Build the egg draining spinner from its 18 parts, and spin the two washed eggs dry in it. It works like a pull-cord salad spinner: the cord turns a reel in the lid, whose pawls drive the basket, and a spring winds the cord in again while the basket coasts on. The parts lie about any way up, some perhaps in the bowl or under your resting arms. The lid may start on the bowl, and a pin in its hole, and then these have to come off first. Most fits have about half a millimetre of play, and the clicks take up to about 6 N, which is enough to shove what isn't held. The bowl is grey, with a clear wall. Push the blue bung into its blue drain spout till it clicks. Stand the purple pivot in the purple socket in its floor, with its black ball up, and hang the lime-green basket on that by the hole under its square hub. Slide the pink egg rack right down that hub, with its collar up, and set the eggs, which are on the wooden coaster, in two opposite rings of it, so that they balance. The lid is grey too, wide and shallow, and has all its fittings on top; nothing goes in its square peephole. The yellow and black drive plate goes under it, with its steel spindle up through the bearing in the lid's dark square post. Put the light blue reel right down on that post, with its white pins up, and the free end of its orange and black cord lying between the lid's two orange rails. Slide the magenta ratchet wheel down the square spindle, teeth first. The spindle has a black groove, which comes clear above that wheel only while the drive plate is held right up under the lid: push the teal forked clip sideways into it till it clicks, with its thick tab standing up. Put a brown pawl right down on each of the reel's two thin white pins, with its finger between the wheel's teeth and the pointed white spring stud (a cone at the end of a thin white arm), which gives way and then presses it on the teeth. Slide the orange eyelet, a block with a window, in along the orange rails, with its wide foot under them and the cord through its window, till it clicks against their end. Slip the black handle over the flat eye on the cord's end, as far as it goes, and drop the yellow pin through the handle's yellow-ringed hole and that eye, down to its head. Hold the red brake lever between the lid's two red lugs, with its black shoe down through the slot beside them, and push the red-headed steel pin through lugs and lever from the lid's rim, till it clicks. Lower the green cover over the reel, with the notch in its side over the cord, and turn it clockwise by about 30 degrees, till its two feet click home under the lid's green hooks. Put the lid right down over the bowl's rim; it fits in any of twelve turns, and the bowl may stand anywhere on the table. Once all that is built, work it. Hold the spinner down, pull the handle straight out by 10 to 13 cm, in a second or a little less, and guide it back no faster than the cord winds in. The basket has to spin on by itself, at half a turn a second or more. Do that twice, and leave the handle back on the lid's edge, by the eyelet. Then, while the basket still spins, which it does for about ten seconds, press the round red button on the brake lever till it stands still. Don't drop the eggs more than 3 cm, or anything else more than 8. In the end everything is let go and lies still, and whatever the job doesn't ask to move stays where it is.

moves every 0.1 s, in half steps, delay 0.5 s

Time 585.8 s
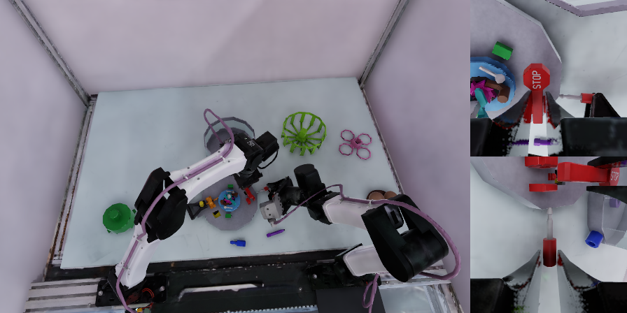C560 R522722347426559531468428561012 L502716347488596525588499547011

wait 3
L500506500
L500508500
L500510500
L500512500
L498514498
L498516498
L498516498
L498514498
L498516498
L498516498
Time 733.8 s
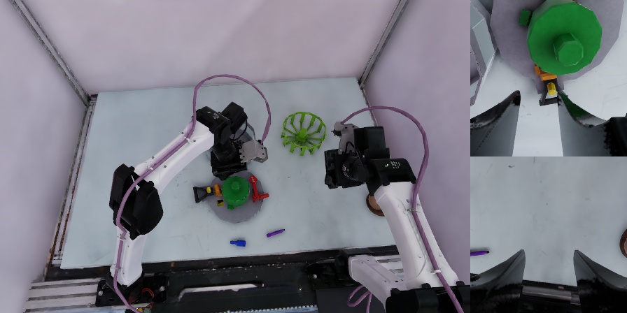C560 R564688339487585550598504520047 L488700351525597496507494400036

R423518488513462509500 L490490549510454499500
R431516488513466507500 L494494546510460499500
R427518480513462509500 L490500547508456499500
R424520474513460509500 L490502549508454501500
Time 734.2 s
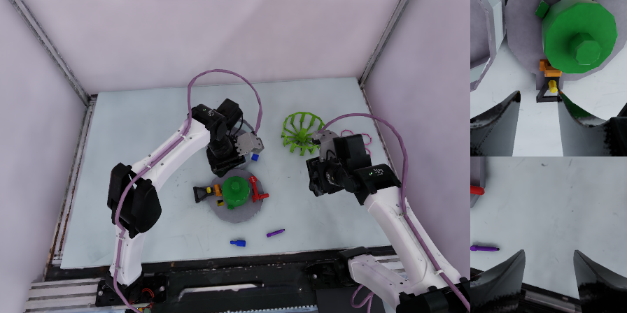C560 R553692337476584549592505538047 L485700354524597501525494403036

R436516477511464507500 L492502546508460501500
R432516468511462509500 L492504550508456501500
R432516466513460509500 L488512549506454502500
R440516467511464509500 L492514546506460502500
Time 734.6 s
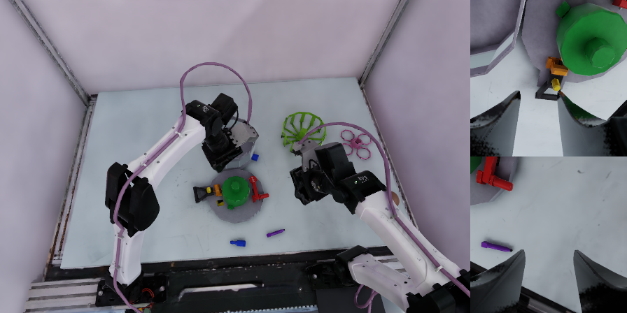C560 R543697334466582546585505553047 L483699357524597506543495410036

R439518459511462509500 L490516549506458502500
R435516457513460511500 L488518551506454502500
R443514461513464511500 L490518547506460502500
R439518455511462511500 L488518549506456502500
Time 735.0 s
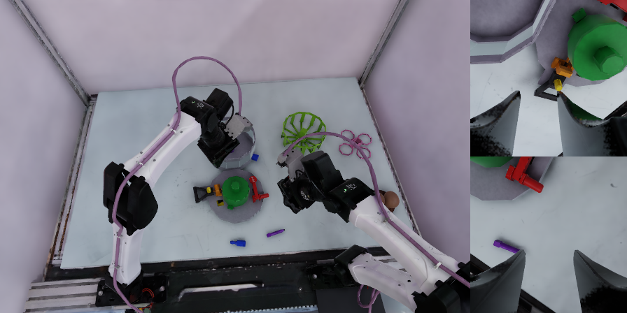C560 R534701330457580541574506567047 L480697361523597512559496419036

R437516455513460511500 L486518551504454504500
R441512459511464511500 L490516549506460504500
R438518453511462511500 L486518549504456504500
R436522453511460511500 L479520540502454506500
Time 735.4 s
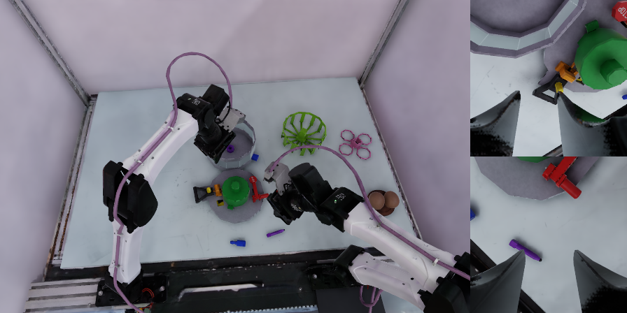C560 R526705323449579534561505579047 L478696364520597516573496432036

R443524457509464509500 L481520537502460504500
R442524453509462509500 L479520538502456506500
R441520459509464511500 L479520536500456506500
R441518457509464511500 L483520537502458506500
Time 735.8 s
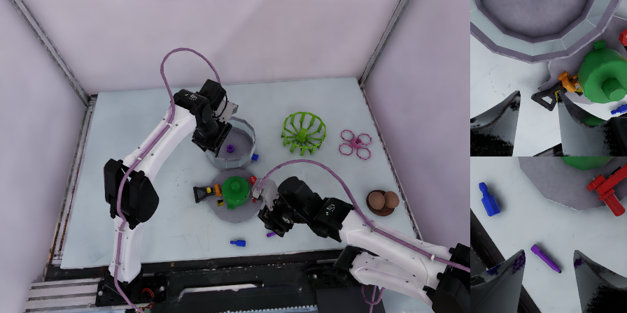C560 R519709316441576527546504589047 L477696369517596520584496446036

R447516460509468511500 L479522538500456506500
R455510466507472511500 L477522536500456506500
R462506471507476511500 L479520536500458506500
R473502482505482508500 L477522534499458508500
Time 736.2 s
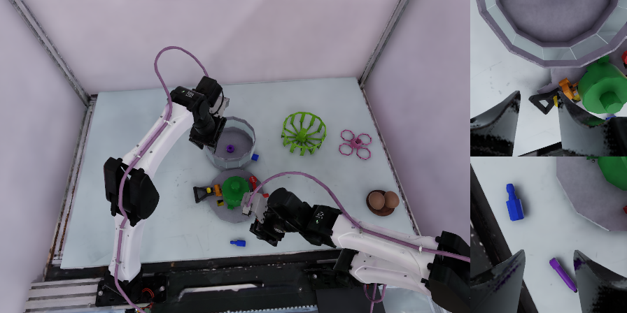C560 R512713309436575518530503595047 L474696372514596523593496463036

R483500487504488506500 L477522530499460508500
R489498489504492506500 L477522530499462508500
R493500489502492504500 L480524524499468508500
R495502490502492504500 L480522526499468508500
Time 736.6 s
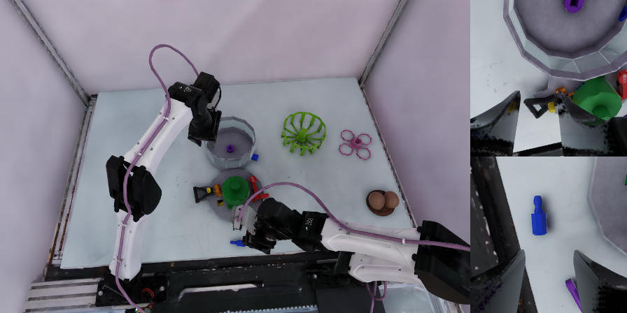C560 R505716304433573511517501599047 L472695376510596525598495481036

R495502490502494502500 L480524526499468508500
R497502492502494502500 L480522528499468508500
R496500494 L482524523499474508500
L483526517499482510500
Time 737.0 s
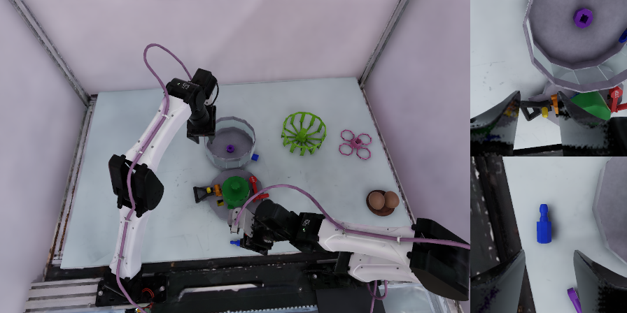C560 R503716303431572509513500599047 L470695379505596526600495497036

L487526511499490510500
L489524513499494508500
L489524513499494508500
L489524513501494508500
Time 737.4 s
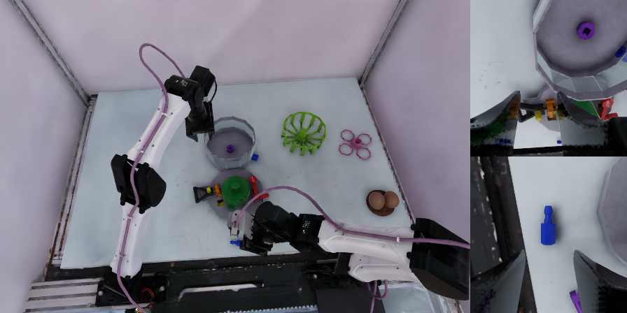C560 R503717302430571508511500599047 L469695381503596526599495510036

L493522511501496508500
L495514510502498506500
L497510510
L499506510
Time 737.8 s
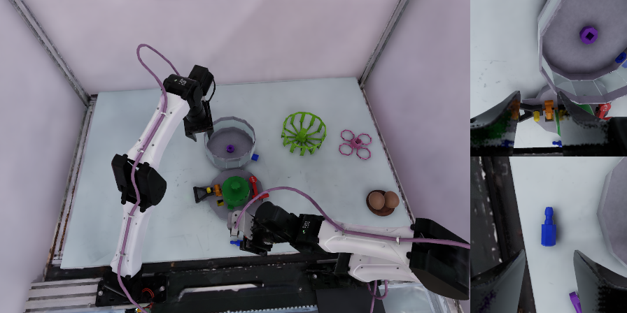C560 R502717302430571508510499599047 L468695381501597526599495514036

L503496508
L504492506
L504492504
hold
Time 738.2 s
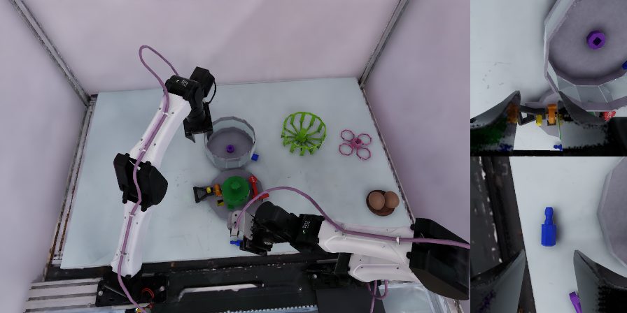C560 R502717302430571508510499599047 L466698382497597525599499516036

hold
hold
R496510500
R492520499
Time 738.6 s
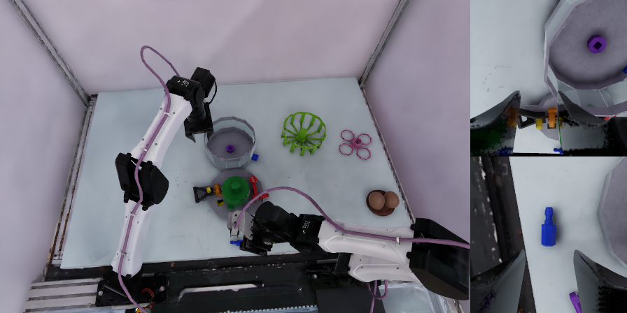C560 R502717302430571508510499599047 L466698383496597526599499516036

R486530501500502500500
R484532501
R482520503
R481512507502506504500
R481508509502506506500
R485508509502506504500
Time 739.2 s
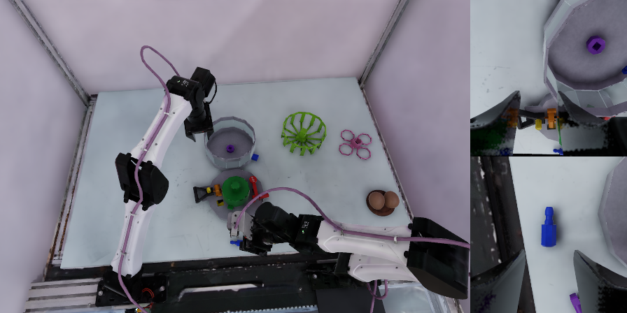C560 R502718302430571507510499600047 L466698383496597526599499516036

R487510507502506502500
R487510507502506502500
R487510507502506502500
R487512509500506502500
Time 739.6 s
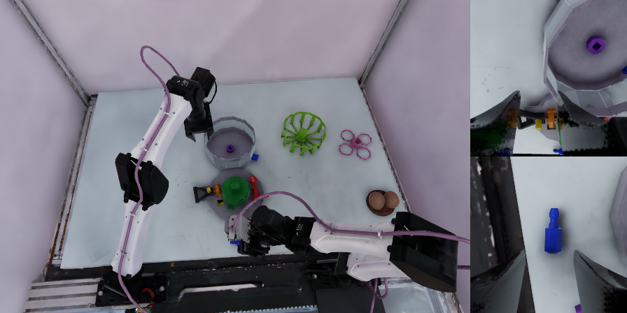C560 R501723301431572506508500600047 L466698383496597526599499516036

R491508507500506502500
R491504507502506502500
R493500507502506502500
R495498508502506502500
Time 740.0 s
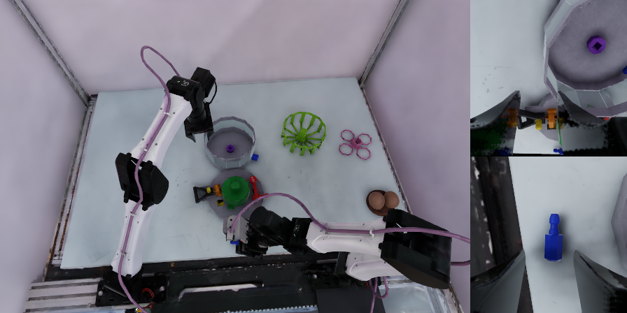C560 R500724301430571506508500600047 L466699383496597526599499516036

R498500506500506502500
R498500506
R498502504
R500502504
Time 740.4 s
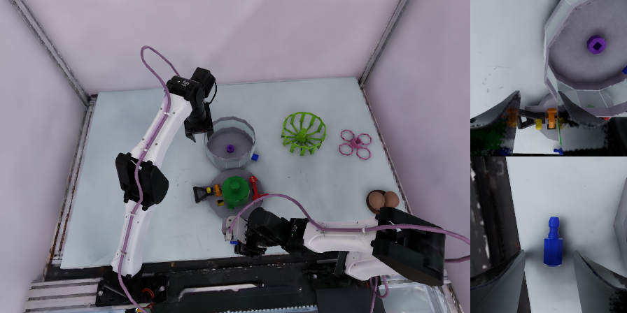C560 R499726301430571506509500600047 L466699383496597526599499516036

hold
hold
R500500500500500500460
R500500500500500498460
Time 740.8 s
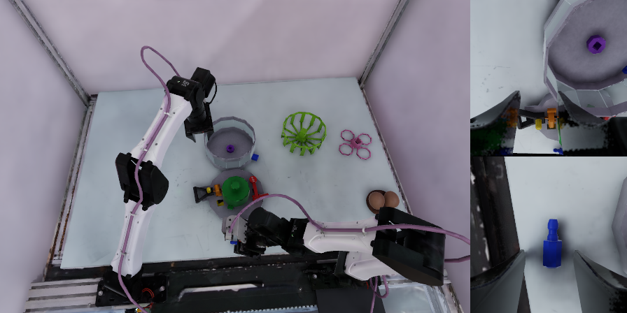C560 R498726301430571507510500600047 L467699383497597525599499516036

R500500500500500498472
R500500500500498500491
R500500500500498500491
R500500498500498500491
